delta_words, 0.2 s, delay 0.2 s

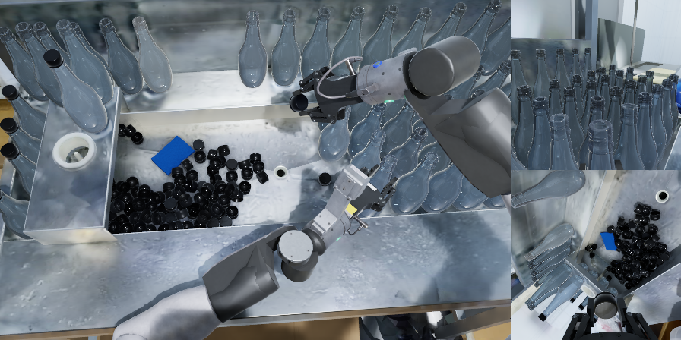R 83 628 442, -61 73 30, 32 58 -75, 28. L 257 814 389, 72 18 67, 69 -6 -72, 37. Camera 983, 0 90 45, 100 0 0

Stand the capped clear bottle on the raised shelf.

R right 4 down 12 near 34 tipaway 4 tipright 9 close 28 L left 61 up 33 near 12 tipaway 5 cw 2 tipleft 2 close 37
